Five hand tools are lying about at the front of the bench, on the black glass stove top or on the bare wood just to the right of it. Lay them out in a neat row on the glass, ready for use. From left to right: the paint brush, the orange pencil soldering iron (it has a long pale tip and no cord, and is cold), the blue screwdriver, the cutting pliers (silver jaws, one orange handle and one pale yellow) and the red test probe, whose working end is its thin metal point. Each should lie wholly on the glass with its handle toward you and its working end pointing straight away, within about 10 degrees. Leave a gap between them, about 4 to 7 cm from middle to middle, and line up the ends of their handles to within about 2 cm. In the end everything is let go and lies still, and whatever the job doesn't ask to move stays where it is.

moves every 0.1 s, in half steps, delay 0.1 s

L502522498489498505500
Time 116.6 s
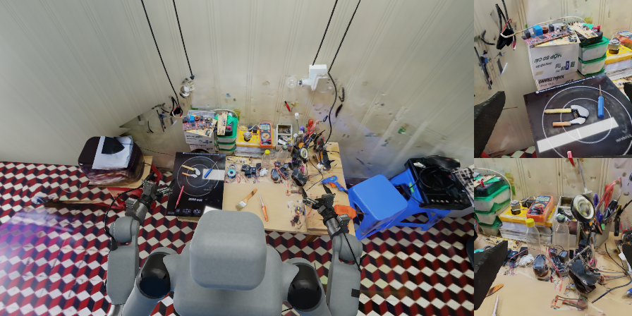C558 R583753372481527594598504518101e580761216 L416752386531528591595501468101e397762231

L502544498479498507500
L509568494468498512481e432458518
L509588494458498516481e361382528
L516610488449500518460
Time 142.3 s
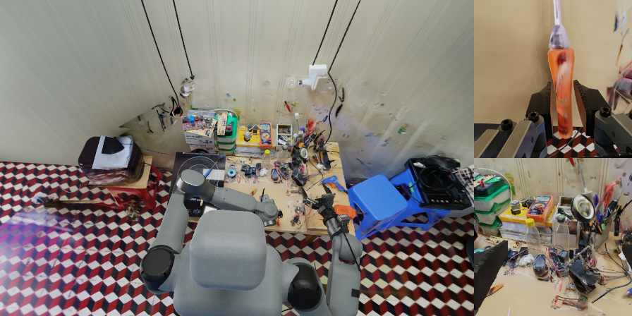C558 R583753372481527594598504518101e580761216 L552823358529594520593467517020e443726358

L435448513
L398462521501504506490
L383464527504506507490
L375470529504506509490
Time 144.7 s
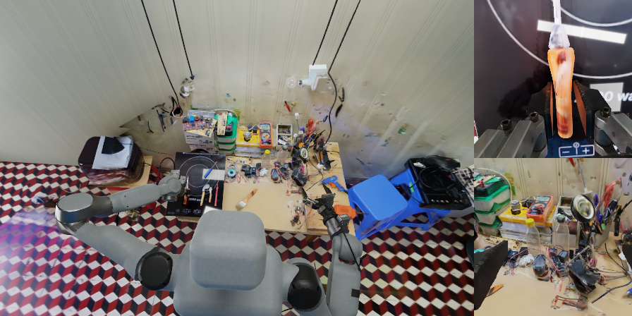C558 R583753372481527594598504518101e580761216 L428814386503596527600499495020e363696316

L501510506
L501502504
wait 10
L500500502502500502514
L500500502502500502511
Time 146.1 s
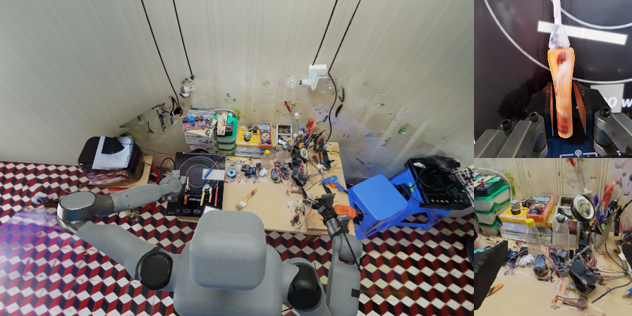C558 R583753372481527594598504518101e580761216 L428815386503596527600499495020e363696317

L502480498500502500509
L503458495
L510448506502504500500
L518448514504508501500
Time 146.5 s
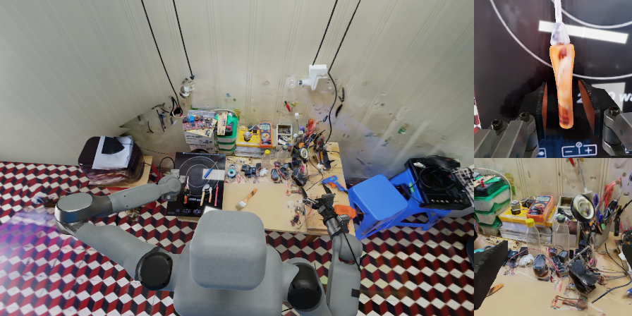C558 R583753372481527594598504518101e580761216 L428811386502596527600499494029e363695316

L540454542507522503500
L562460564509534502500
L575466587511542504507e552458574
L577470595511546504507e563452580
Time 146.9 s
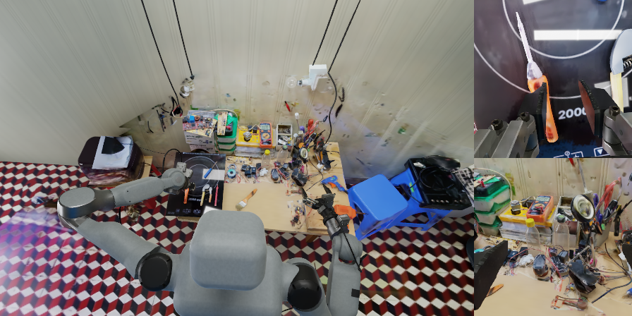C558 R583753372481527594598504518101e580761216 L438804394507595529597501475030e367692321

L571474595512544506505
L563478588511540504500
L548484565509530502500e554462547
L532488548506518501500e549456536
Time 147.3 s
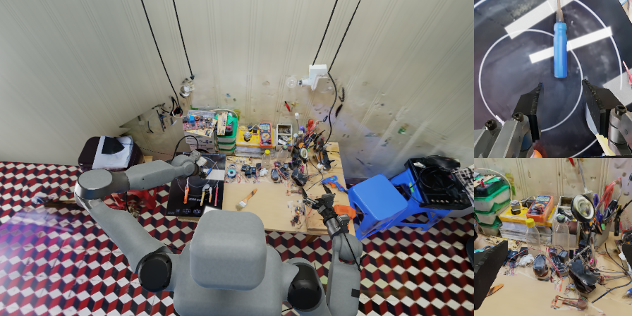C558 R583753372481527594598504518101e580761216 L453800410515593532585505447036e378686334

L508492527503508503500
L499494515
L499496504
hold
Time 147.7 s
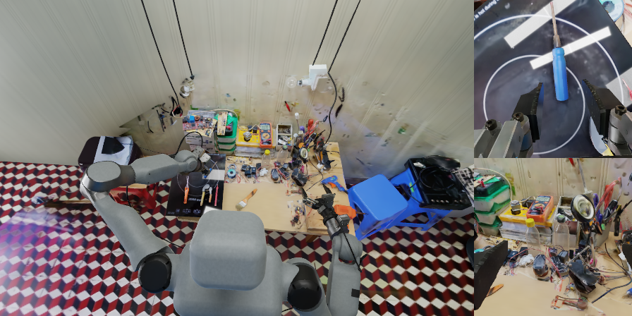C558 R583753372481527594598504518101e580761216 L455799415516593533581506442036e383681339

hold
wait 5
L504520507500498498500
L507540513500496498500
L510556516500494500500e538508532
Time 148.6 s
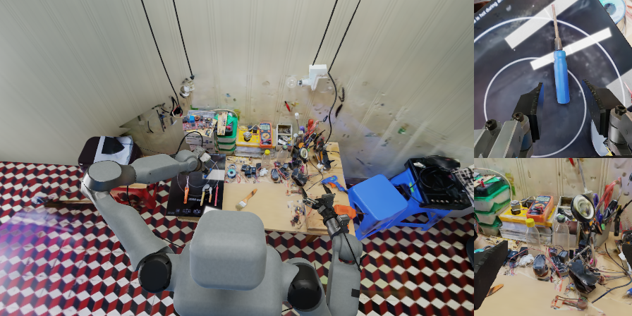C558 R583753372481527594598504518101e580761216 L456800416516593533582506443036e385681340

L510556518500494500500e545504535
L501544514500498502493
L496532509500498500493
L499518506500500500466
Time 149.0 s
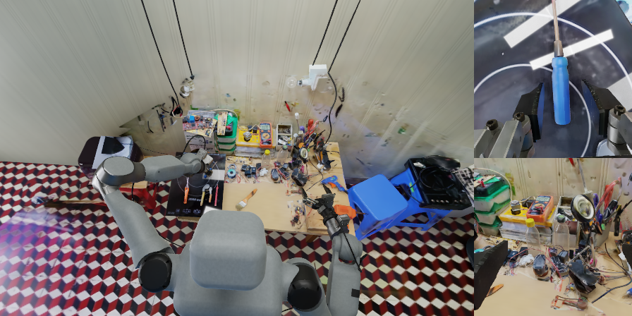C558 R583753372481527594598504518101e580761216 L458809419515593534584506446033e391683345

L501508504500500500469e519486510
L500502502500500500480e516484507
L496502501500500500485
L496502501500500500485
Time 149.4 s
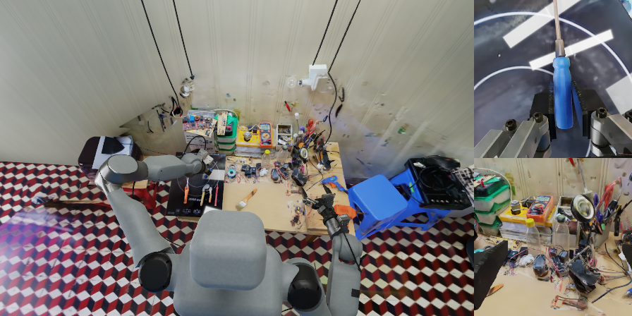C558 R583753372481527594598504518101e580761216 L458811419515593534584506445016e393682346

L496502501500500500485
hold
L498478498
L497456495
L496448481502494498490
L494452464502488498490e484458473
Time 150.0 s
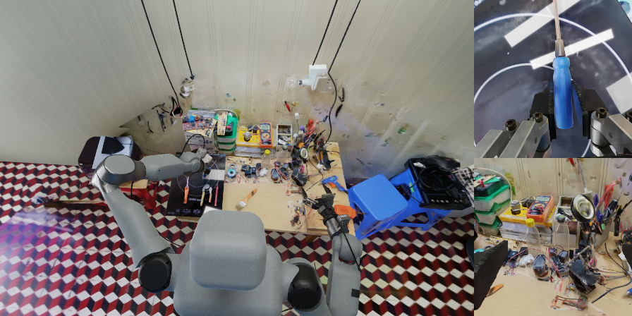C558 R583753372481527594598504518101e580761216 L456806418515593534584506447016e391679344

L480476422499474496490e467468462
L466492395499462494490
L459514366496456493490
L462518361496456493490
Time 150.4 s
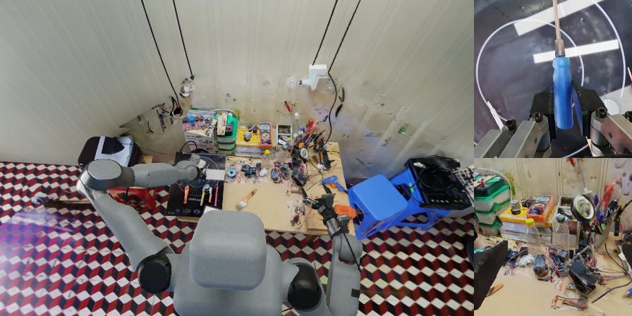C558 R583753372481527594598504518101e580761216 L448803402508592538596504472016e382676336

L470524378496462493490
L474528397496470493490
L486538440499484496490
L497550470498494498490
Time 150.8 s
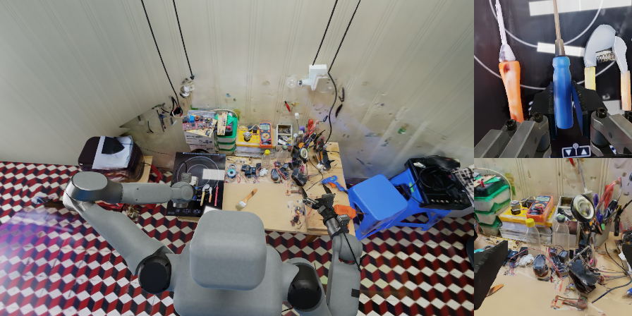C558 R583753372481527594598504518101e580761216 L442807384503592539600500493016e374680329

L503544493
L500534502e505524513
L501520504e501516506
L503510503
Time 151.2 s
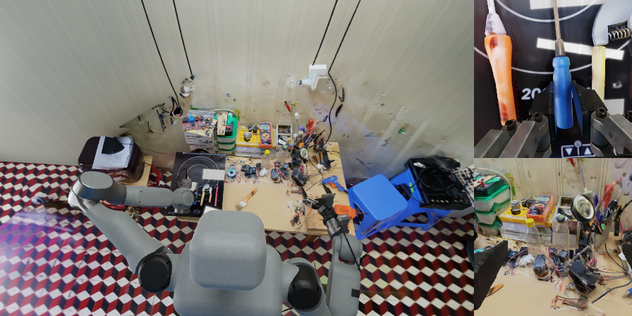C558 R583753372481527594598504518101e580761216 L442815382503593538600500494016e375684332

L503502503
L505498503
L505498503
L505500503
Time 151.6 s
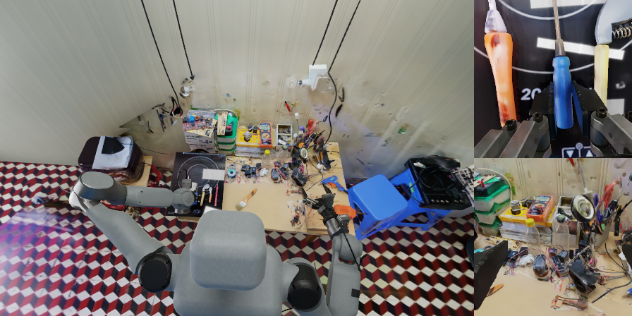C558 R583753372481527594598504518101e580761216 L442816382502593538600500494016e375685332

L502500502
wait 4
L500498500500500500514
L500498500500500500511
L499476496500502500509
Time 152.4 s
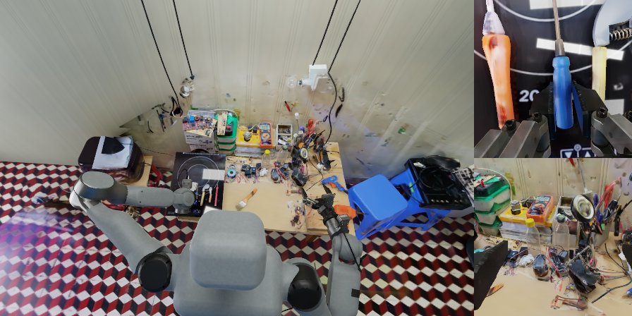C558 R583753372481527594598504518101e580761216 L442816382503592538600499494024e375685331

L499454494
L504438491500504498500
L510434490498506498500
L543458492494514501500
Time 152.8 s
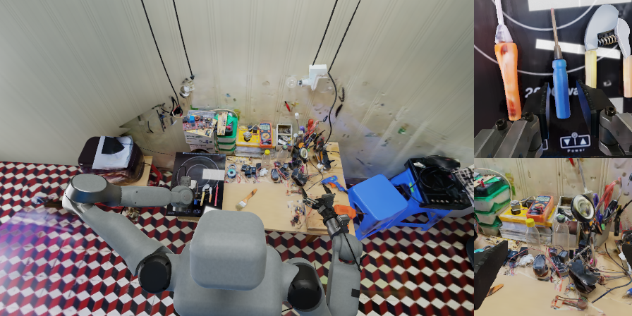C558 R583753372481527594598504518101e580761216 L443806381504593537600499491025e375681330

L579482496492520502500
L610508497488530503514
L623524498484536504514
L628534501485540506525
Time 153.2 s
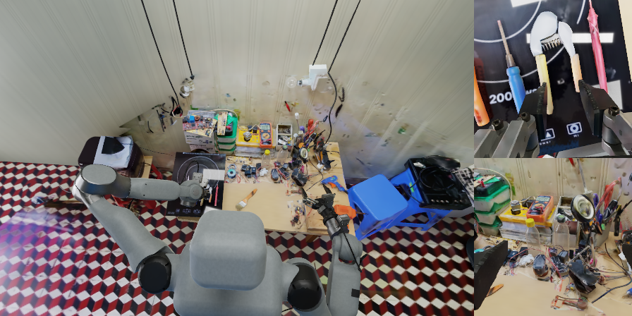C558 R583753372481527594598504518101e580761216 L462806379508596527596500472037e386678339

L627536506485540506518
L626540504485538507516
L625542506488536509508e625534564
L620540505488536509500e625536551
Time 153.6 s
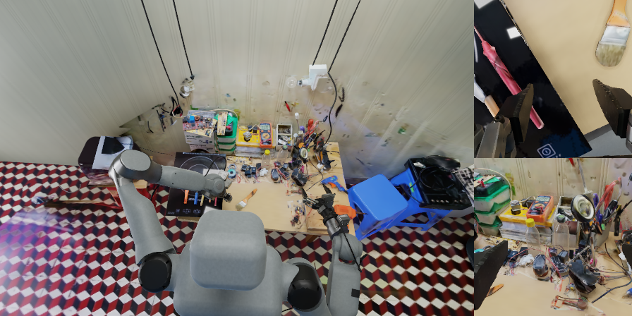C558 R583753372481527594598504518101e580761216 L484813379509598516586500449056e407681353

L614538507490534509500
L587528511493524506500
L561520507495516503500
L524510507498506502500
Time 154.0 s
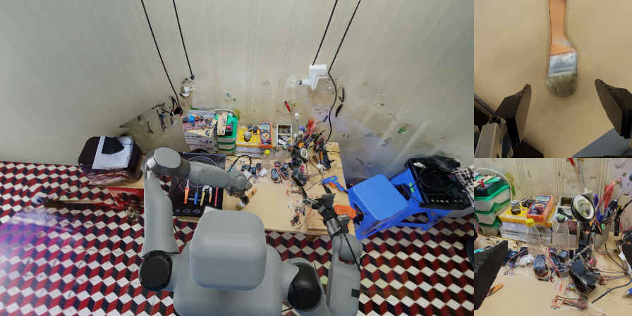C558 R583753372481527594598504518101e580761216 L504819379507600507573500432058e427687361

L509502504
hold
hold
hold
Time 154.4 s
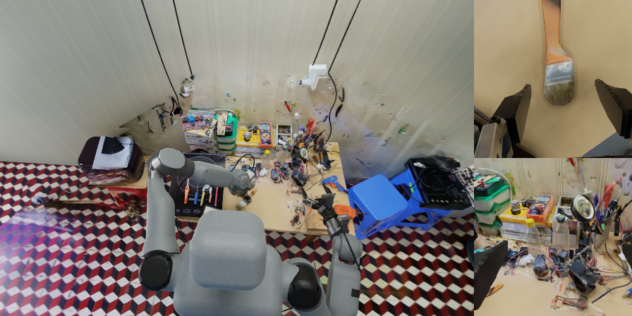C558 R583753372481527594598504518101e580761216 L506820380506600507572500430059e431688361

hold
L502518502
L503534505
L505552505
L503558505
L500550502498498502495
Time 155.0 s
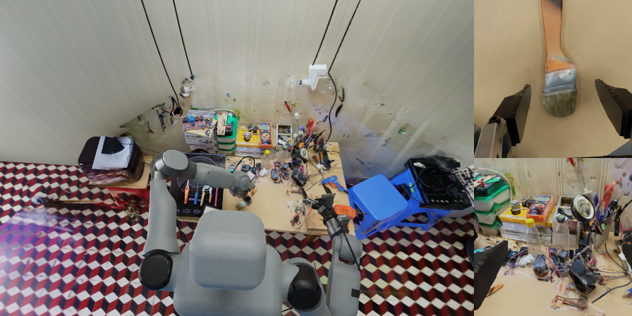C558 R583753372481527594598504518101e580761216 L507827381507600507572500431059e433693362

L498536502500498502495
L500520502500500500494
L498514500500500500494
L498506500500500500494
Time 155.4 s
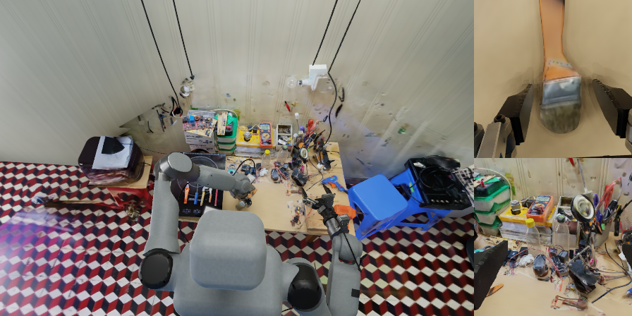C558 R583753372481527594598504518101e580761216 L508833381506600506573500431053e435698362

L498504498500500500494
L498502500500500500494
L498502500500500500494
L498502500500500502494
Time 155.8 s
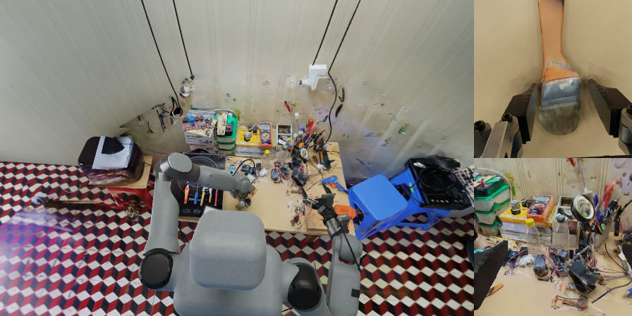C558 R583753372481527594598504518101e580761216 L508834381507600506573499431046e435698362

L496502501500500502494
L497502503500500502494
L495502503500500500494
L495502503500500500494
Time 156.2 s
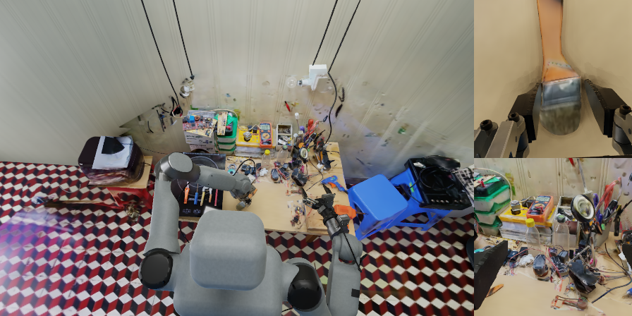C558 R583753372481527594598504518101e580761216 L508833381507600506573499431038e435698362

L494502501500500502494
L494502501502500502494
L495502503502500502495
L496502501500500500495
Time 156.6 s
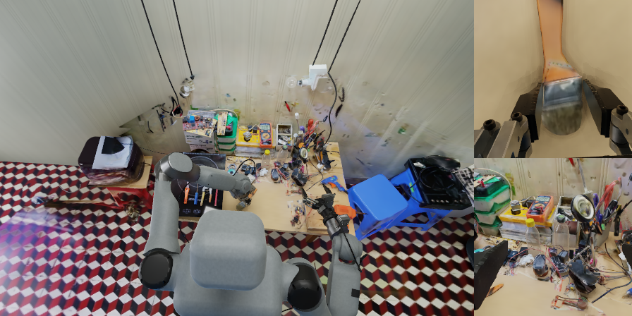C558 R583753372481527594598504518101e580761216 L508833381506600506573500431037e435698362

L496502501500500500507
L496502501
L496502501
L496502501
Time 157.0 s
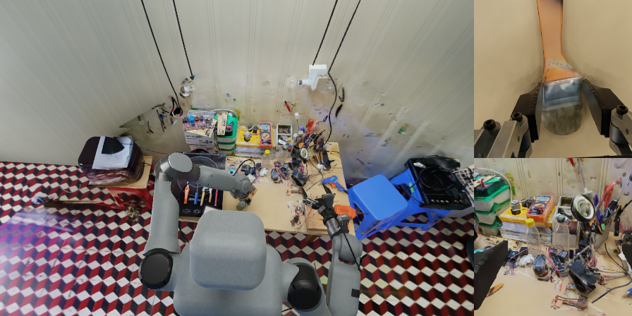C558 R583753372481527594598504518101e580761216 L508833381507600506573500431037e435697362

L496480501
L496456501
L500426500500510500500
L508406498500520498500
L492416502500528498500
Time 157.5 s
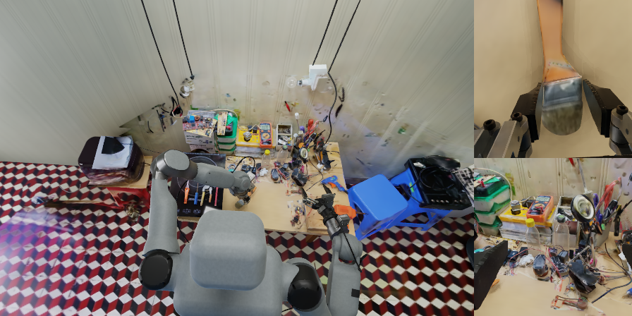C558 R583753372481527594598504518101e580761216 L507825381505600506570501428037e433691362

L477434505500530500500
L451452509498542502500e497410480
L435458513498554502500e502402475
L405466526501564506500
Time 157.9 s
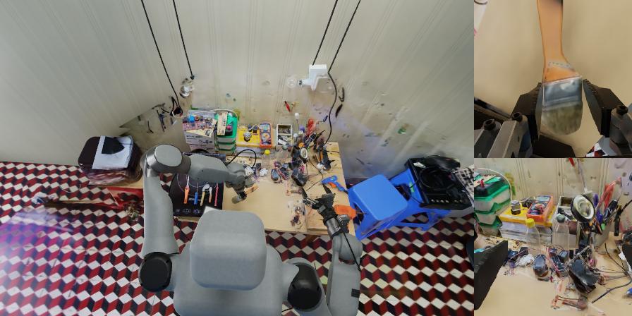C558 R583753372481527594598504518101e580761216 L499812383507600503542500409037e428676358

L399474523499570504500
L396480520497572505500e486442475
L394482522499572506500e493446477
L387484528502574508500
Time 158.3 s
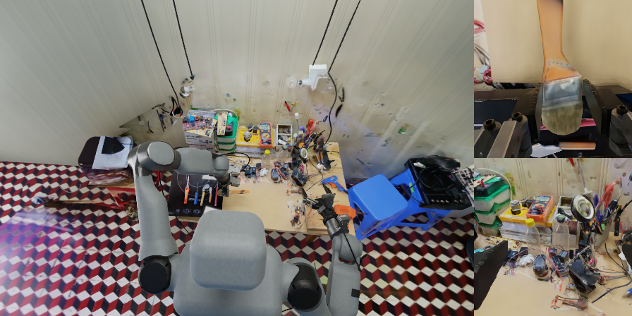C558 R583753372481527594598504518101e580761216 L479808388505600500489500401037e424665354

L391488527501574506500
L391490527501574506500
L393490525501572504500e447496483
L393490527503572503500e439500483
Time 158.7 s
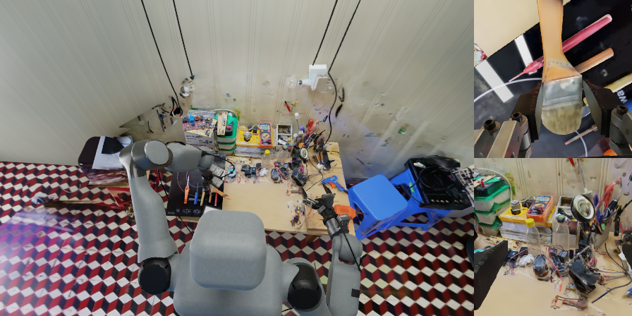C558 R583753372481527594598504518101e580761216 L461807392502600499442500418037e421661351

L397492526502572502500
L399492525502574502500
L393492527505572503500
L395494526504570501500
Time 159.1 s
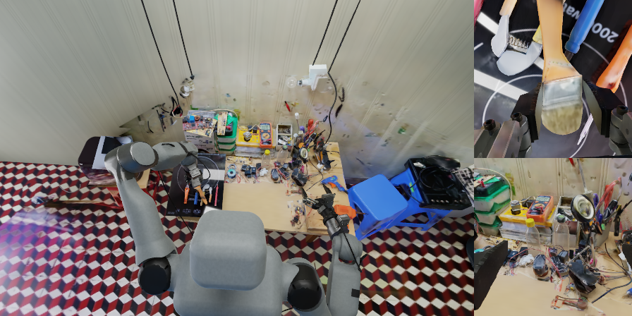C558 R583753372481527594598504518101e580761216 L437805398500600502405500468037e409661347

L397494526502568502500
L405500526502548502500
L419506523502528500500e451522485
L452524515502514498500
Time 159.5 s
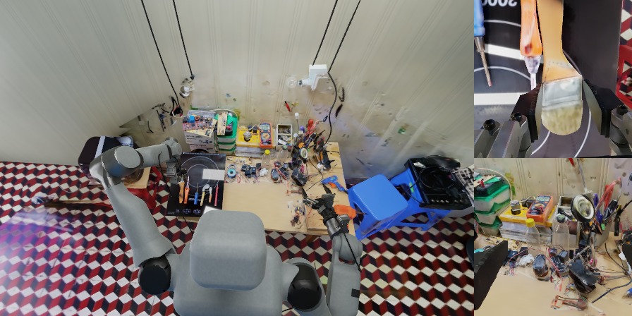C558 R583753372481527594598504518101e580761216 L418806403500600503400500506037e401664344

L480538511
L499540506e526516523
L501532506e534508525
L497518505
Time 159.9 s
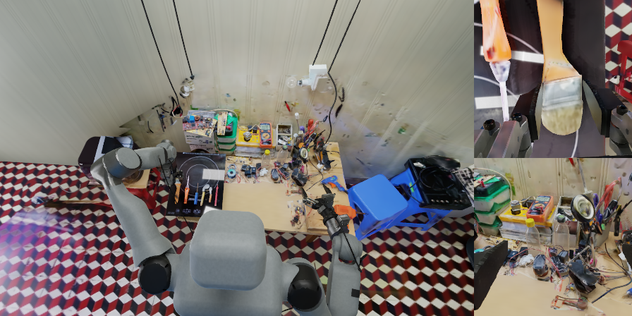C558 R583753372481527594598504518101e580761216 L416813404501600504400501508037e400668346

L497510503
L503502503
L505500503e513496505
L505500503e513494505
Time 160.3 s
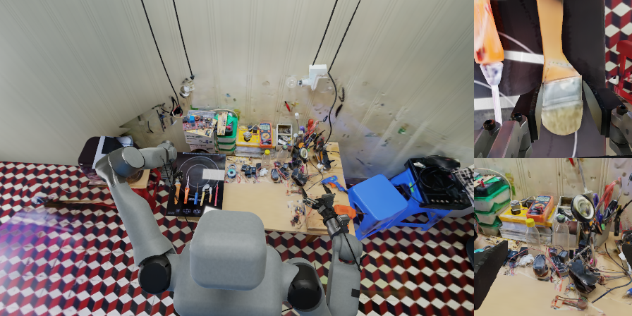C558 R583753372481527594598504518101e580761216 L415814404501600503400500507037e402668347

hold
hold
hold
L502498502500500500514
